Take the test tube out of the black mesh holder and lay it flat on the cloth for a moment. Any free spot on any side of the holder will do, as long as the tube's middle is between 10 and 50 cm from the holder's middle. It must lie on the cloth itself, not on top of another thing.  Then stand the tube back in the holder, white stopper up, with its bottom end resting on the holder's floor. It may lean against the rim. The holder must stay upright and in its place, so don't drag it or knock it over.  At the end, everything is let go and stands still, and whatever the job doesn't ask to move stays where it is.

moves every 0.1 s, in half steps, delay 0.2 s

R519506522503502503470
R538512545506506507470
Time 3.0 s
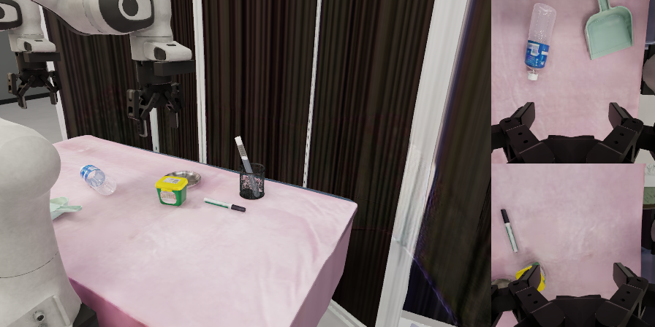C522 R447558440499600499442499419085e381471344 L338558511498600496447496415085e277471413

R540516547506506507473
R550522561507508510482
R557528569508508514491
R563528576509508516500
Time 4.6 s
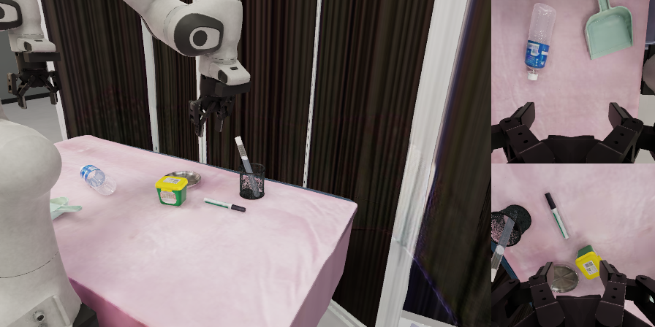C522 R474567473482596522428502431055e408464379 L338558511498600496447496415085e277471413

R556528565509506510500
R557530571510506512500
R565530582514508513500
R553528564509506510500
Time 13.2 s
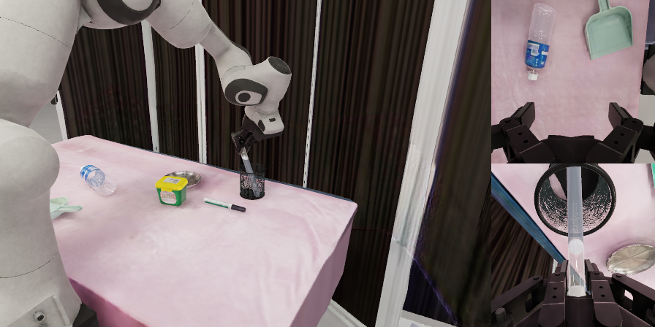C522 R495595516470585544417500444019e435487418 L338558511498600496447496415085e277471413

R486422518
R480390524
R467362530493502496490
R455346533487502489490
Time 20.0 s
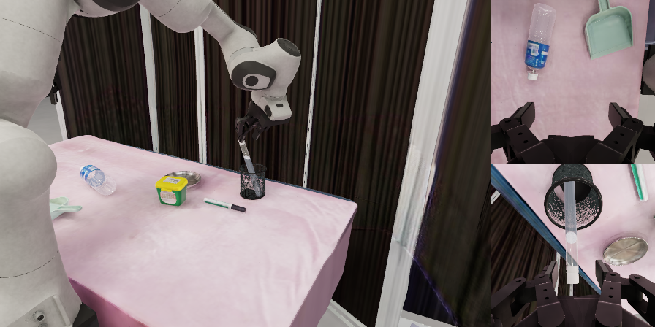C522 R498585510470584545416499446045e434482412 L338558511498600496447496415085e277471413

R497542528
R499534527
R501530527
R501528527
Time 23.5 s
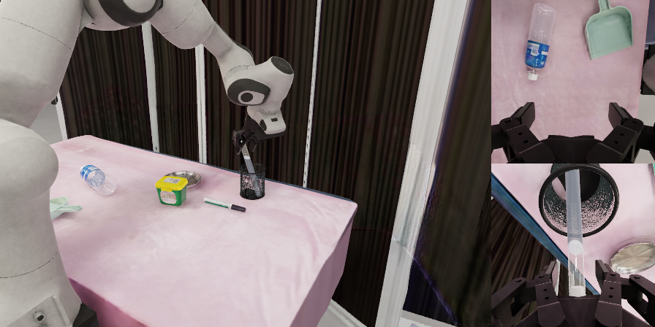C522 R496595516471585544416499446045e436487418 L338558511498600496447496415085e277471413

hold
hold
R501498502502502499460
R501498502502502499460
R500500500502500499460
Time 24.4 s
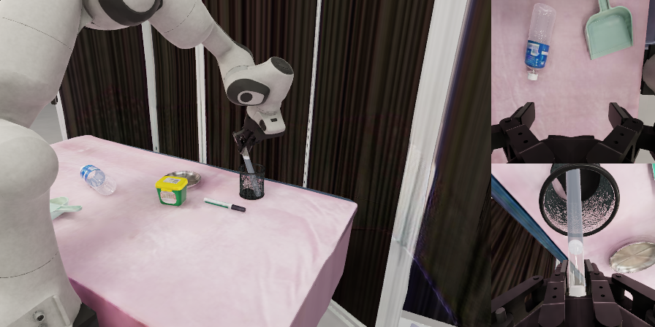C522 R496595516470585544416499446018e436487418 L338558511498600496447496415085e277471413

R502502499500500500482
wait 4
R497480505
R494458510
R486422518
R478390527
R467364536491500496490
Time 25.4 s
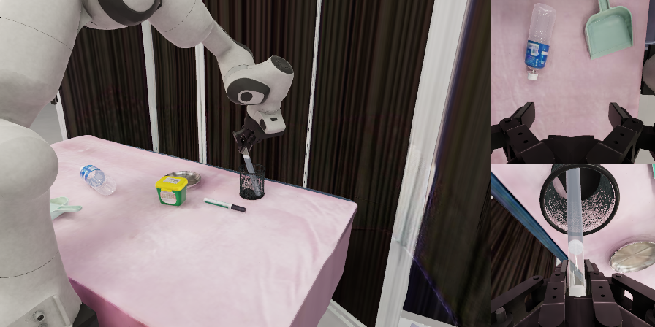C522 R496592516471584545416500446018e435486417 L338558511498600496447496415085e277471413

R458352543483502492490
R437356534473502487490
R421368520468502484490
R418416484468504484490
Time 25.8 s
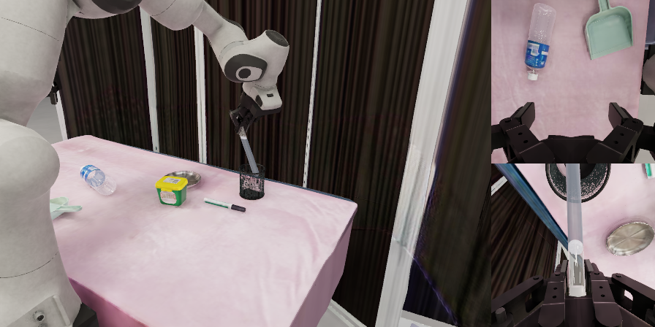C522 R491573521473587542416501445018e429481413 L338558511498600496447496415085e277471413

R426462452468504484490
R438498426471506485490
R449530408471506485490
R458544404473506485490
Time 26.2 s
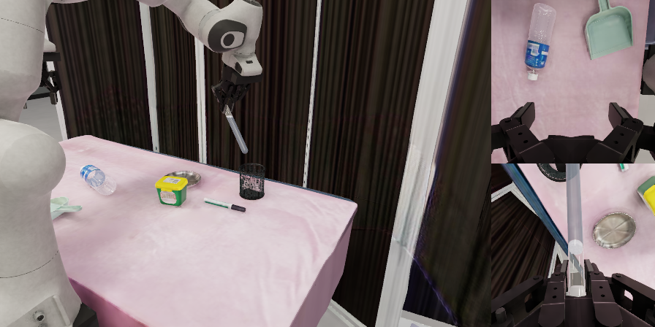C522 R480563520480593530417500444018e422475409 L338558511498600496447496415085e277471413

R463548406474506482490
R475532434482506486490
R478534438483506484490
R482536436481506483490
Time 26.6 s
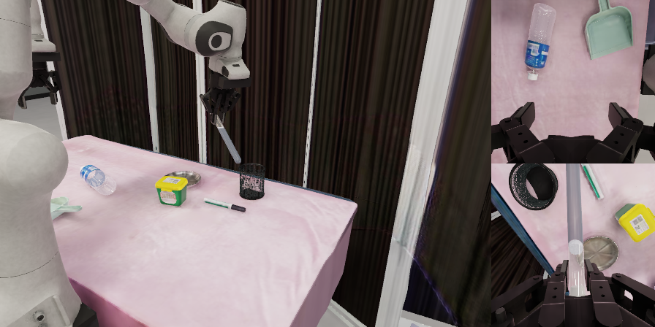C522 R474571507485597517417497444018e417472404 L338558511498600496447496415085e277471413

R482546428478506481490
R485534446484506486490
R487538446485506483490
R490540443482506482490
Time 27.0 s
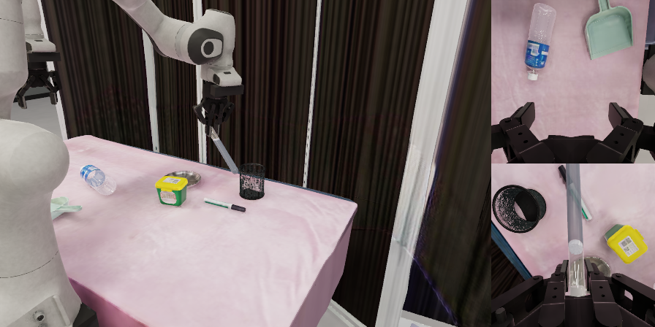C522 R471578498491599508417497444018e415470401 L338558511498600496447496415085e277471413

R492548434480506481490
R492534450485506483490
R495538452485506483490
R498542449484504482490
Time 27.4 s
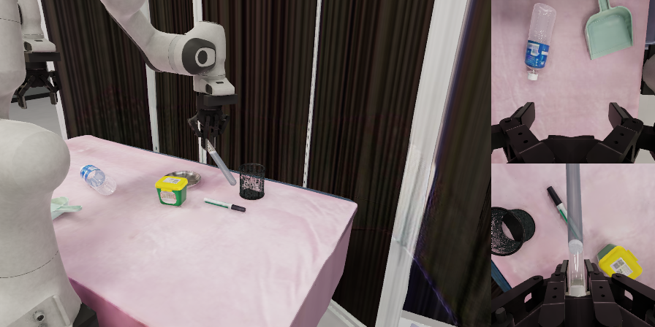C522 R469586489497600498417496445018e414469400 L338558511498600496447496415085e277471413

R498550440482504480490
R498538455487504483490
R500542454487504483490
R503546453485504483490
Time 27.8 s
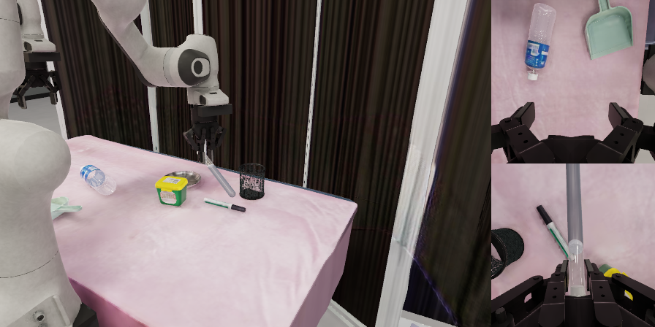C522 R468593481503599489417496445018e414469400 L338558511498600496447496415085e277471413

R506556446482504480490
R506544463487504483490
R506552463487504483490
R510558462487504483490
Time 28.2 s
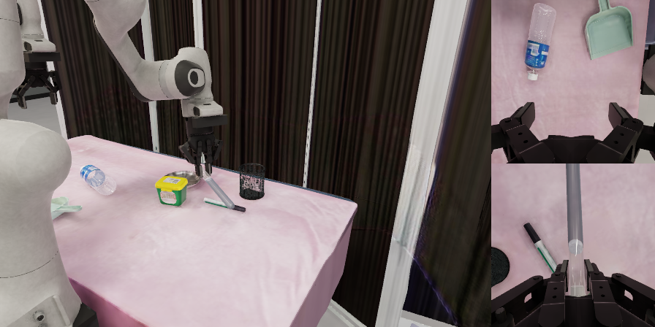C522 R467601472508598481417496445018e414470401 L338558511498600496447496415085e277471413

R512568455484504482490
R512554468487504485490
R514558467487504485490
R517556470489502482490
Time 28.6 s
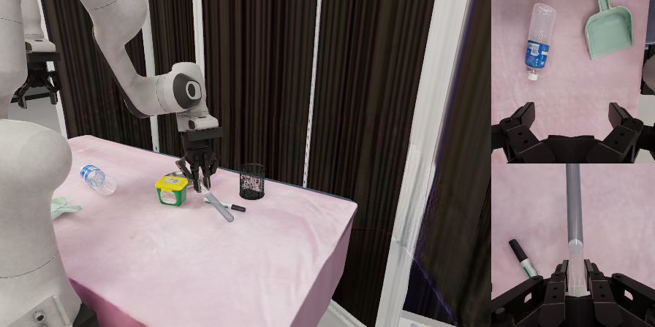C522 R467609464512596474416496445018e415471403 L338558511498600496447496415085e277471413

R518556470489502482490
R516552475491502484490
R515546479494502487490
R515538487497502488490
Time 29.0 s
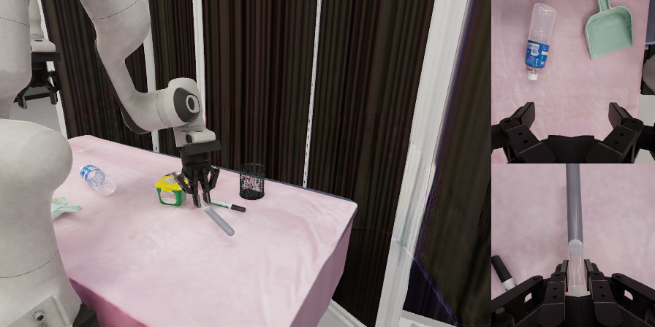C522 R467617458516593468416496445018e416473407 L338558511498600496447496415085e277471413

R516532491499502490490
R517526495500504492490
R516522498502502491490
R516520500502502491490
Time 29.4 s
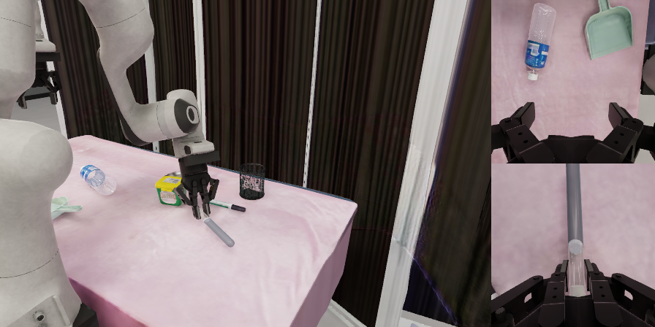C522 R467622455517592466416496446018e417475410 L338558511498600496447496415085e277471413

R515518502502502491490
R515518502502502491490
R515516502502502491490
R516512504502502491490
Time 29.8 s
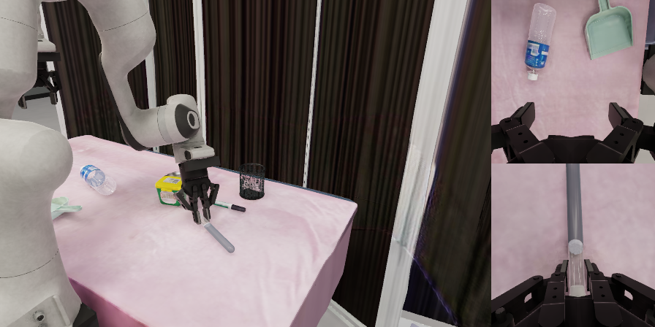C522 R468625453517592466416496446018e417476412 L338558511498600496447496415085e277471413

R516508506500502492490
R515506508500502492490
R515504510502502491490
R516502512502502491490
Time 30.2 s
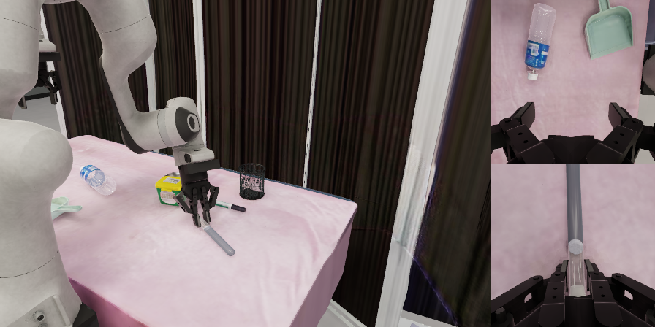C522 R468626452517592466416496446018e418476412 L338558511498600496447496415085e277471413

R516502512502502491490
R513502511500502494490
R511502509
R507502509
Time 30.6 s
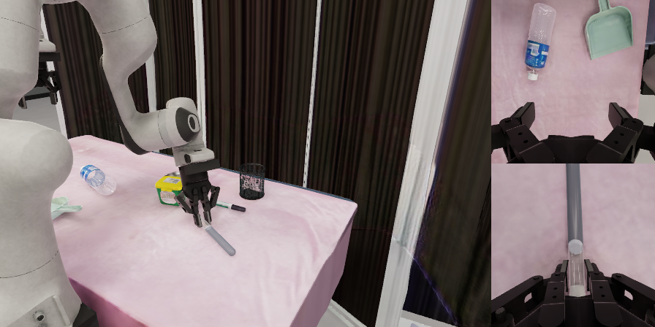C522 R469626453519592466416498446018e418476413 L338558511498600496447496415085e277471413

R505502505
R502500501499500498527
R502500499500500500527
R499498498500500500527
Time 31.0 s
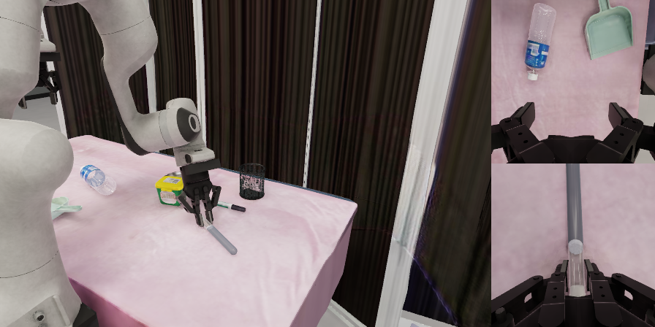C522 R470626454521592466416499446018e418477414 L338558511498600496447496415085e277471413

R499498498500500500519
R498498499500500500510
hold
hold
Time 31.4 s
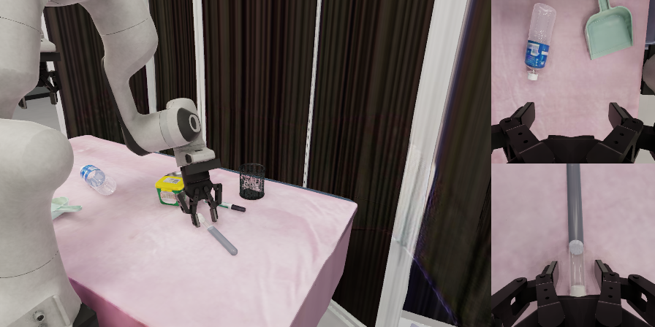C522 R470626454521592466416499446045e418477414 L338558511498600496447496415085e277471413

hold
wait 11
R498498499500500500460
R499498498500500500460
R499498498500500500460
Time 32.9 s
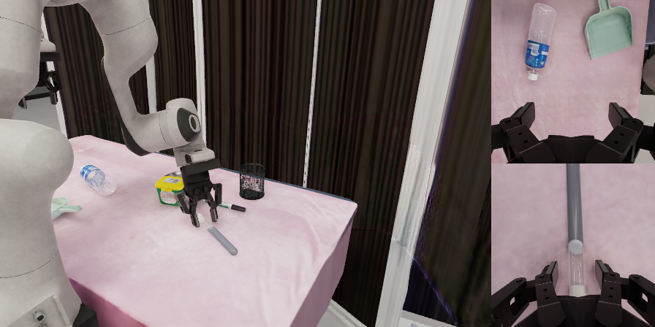C522 R470626454521592466416499446042e418477414 L338558511498600496447496415085e277471413

R500498500500500500467
R500498500500500500477
R500500500500500500482
R500500500500500500482
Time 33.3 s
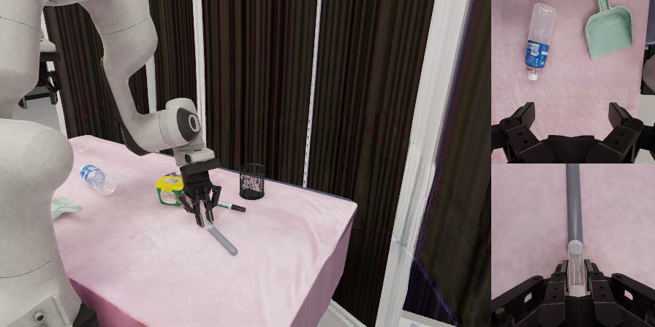C522 R470626454521592466416500446018e417476413 L338558511498600496447496415085e277471413

R500500500500500500482
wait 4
R505478511
R508454521
R516422541508500506490
R521396561516500512490
R524378578527498522490
R528370586535498528490
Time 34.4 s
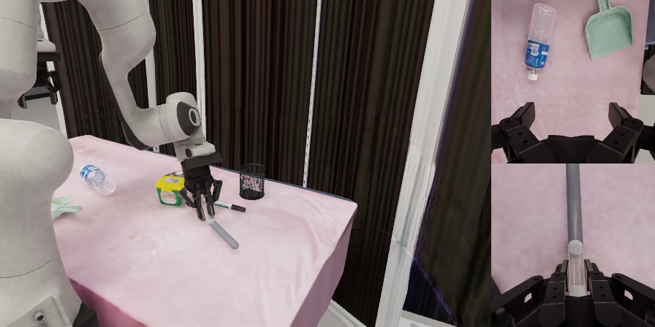C522 R471619458521593469415501447018e416474409 L338558511498600496447496415085e277471413

R533370588540496530490
R535376588542496532490
R534384590543494534490
R531392595545494533490
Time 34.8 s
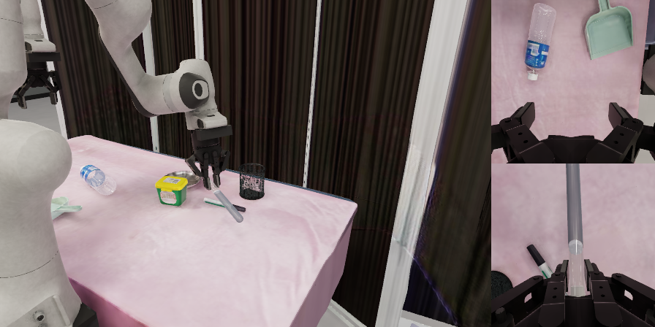C522 R475600471509599487414501448018e415470400 L338558511498600496447496415085e277471413

R533400601545492533490
R534406607547492533490
R538410614547492533490
R542414619547492533490
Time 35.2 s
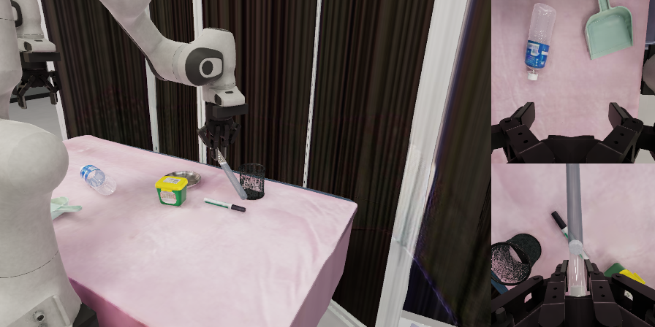C522 R479583484494599511414500448018e415468395 L338558511498600496447496415085e277471413

R546432618542492530490
R547450616536492525490
R546468610533494522490
R538484591525494516490
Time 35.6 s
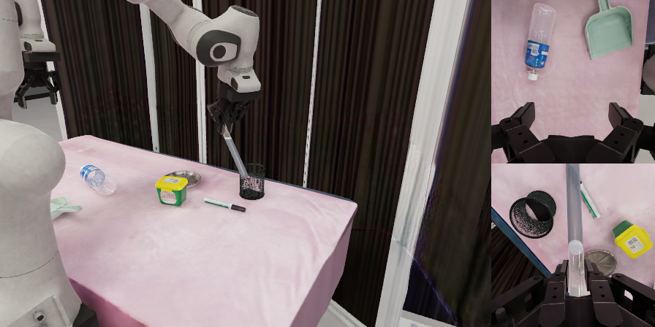C522 R483569497480593531415499448018e418469397 L338558511498600496447496415085e277471413

R534494584521494515490
R531500574518494512490
R530500570518494512490
R531500564517494510490
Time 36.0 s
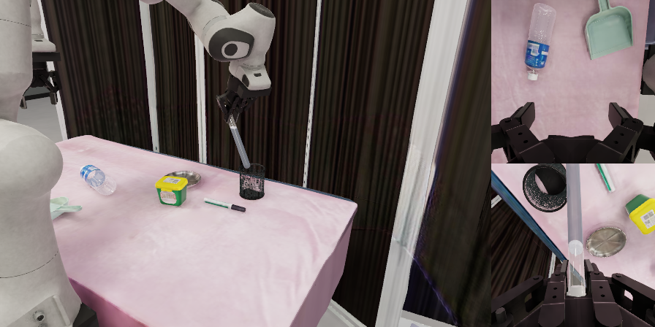C522 R486566507474588540415499447018e422472402 L338558511498600496447496415085e277471413

R528502556515494508490
R526502549514494506490
R523502545512494507490
R521502544512494507490
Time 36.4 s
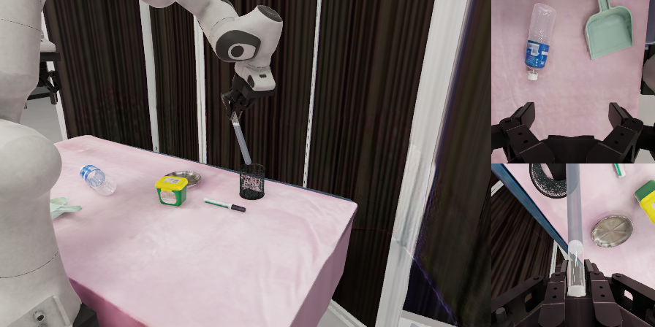C522 R489565513471585543415498447018e425475406 L338558511498600496447496415085e277471413

R520502542512496507490
R522502542514496506490
R520504534512496505490
R516506529509494504490
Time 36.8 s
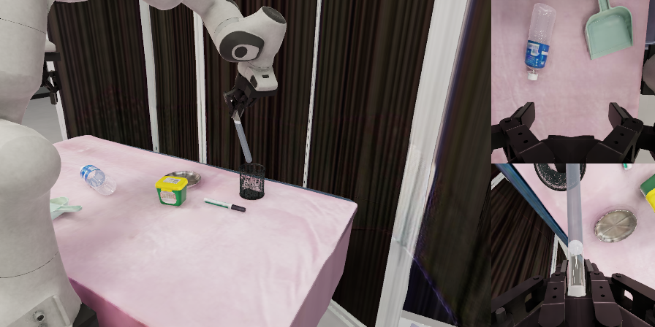C522 R490564516470584546415498447018e427476407 L338558511498600496447496415085e277471413

R515506525509494504490
R513506523509494504490
R512506521509496504490
R514506519509496504490
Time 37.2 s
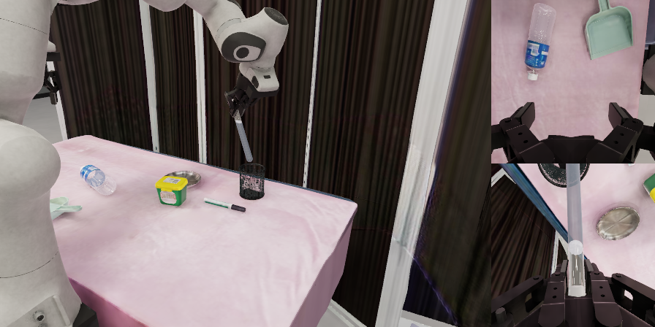C522 R490564517469583546415498447018e428477408 L338558511498600496447496415085e277471413

R513506517507496502490
R510506512
R505502509
R499500504
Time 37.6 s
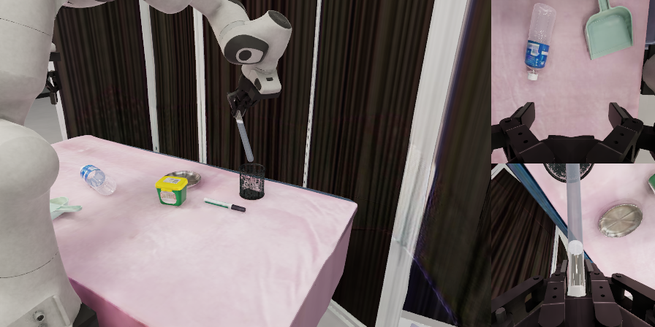C522 R492565519467581548416499445018e429478409 L338558511498600496447496415085e277471413

R496496501
R498496499
R497496497
R498498494
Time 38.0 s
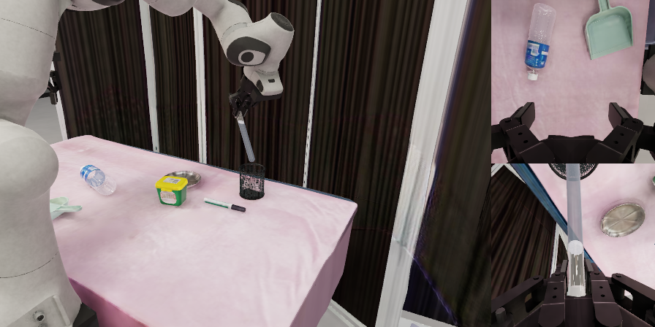C522 R492565520467581549417499445018e430479410 L338558511498600496447496415085e277471413

R498498494
R498498494
R498498494
R498498494
R498498494
R498498494
R498498494
R496500495
R496500495
R496502495
R499502496
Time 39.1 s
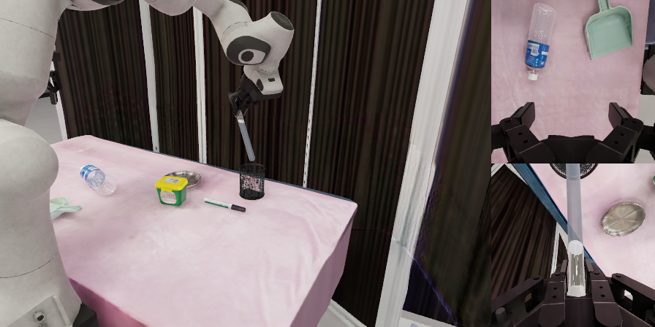C522 R492565520467581549417499445018e430479410 L338558511498600496447496415085e277471413

hold
hold
hold
hold
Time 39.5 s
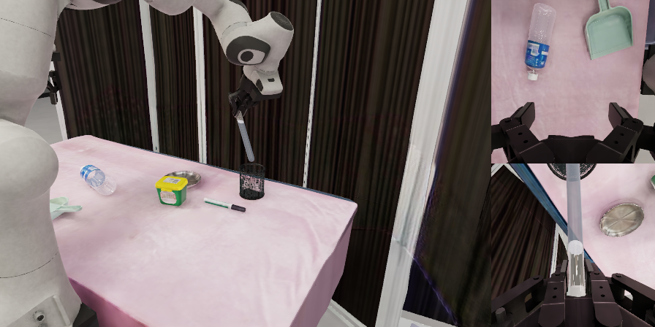C522 R492565519467581549417499445018e430479410 L338558511498600496447496415085e277471413

R503526497
R506550492
R511578487
R517596487
R521586492
R522582496
R521572500
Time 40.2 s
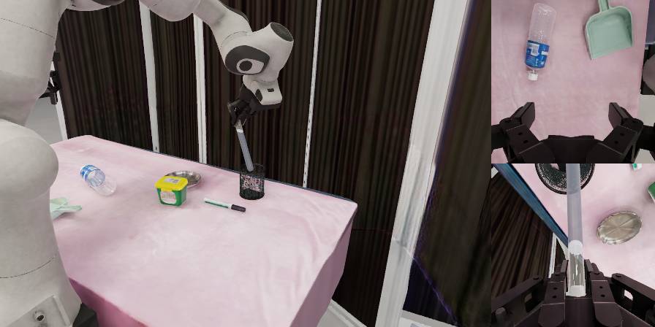C522 R492575515466582547416497445018e431480411 L338558511498600496447496415085e277471413

R519562503505500496490
R518554505505500496490
R517546508505500496490
R515540510505500496490
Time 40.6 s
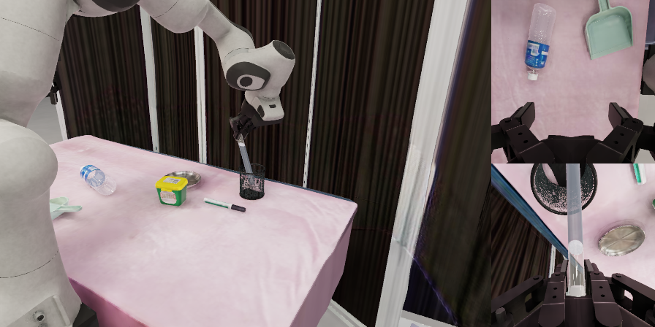C522 R493584513466582547416497445018e433482412 L338558511498600496447496415085e277471413

R515534510506500498490
R513532511506500498490
R515532510506500498490
R513532511505500496490
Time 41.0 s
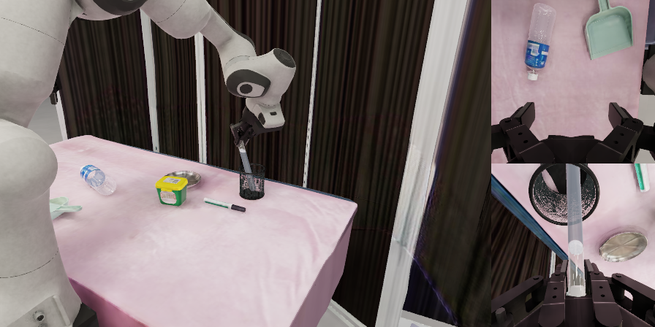C522 R493588512466582547416496445018e434483413 L338558511498600496447496415085e277471413

R513532511505500496490
R512526513505498496490
R510520514505498496490
R512516513506500498490
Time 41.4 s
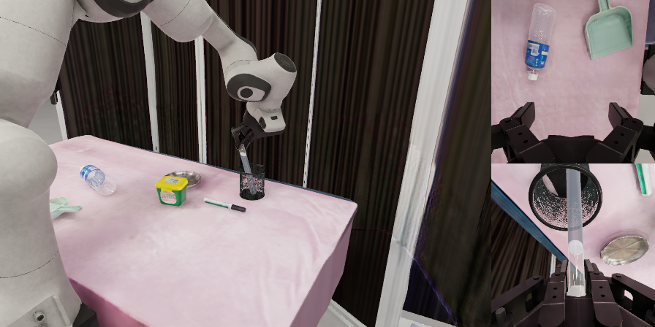C522 R494591512466582547416497445018e435484414 L338558511498600496447496415085e277471413

R513512515506500498490
R513512515506500498490
R511512516505500496490
R510512514
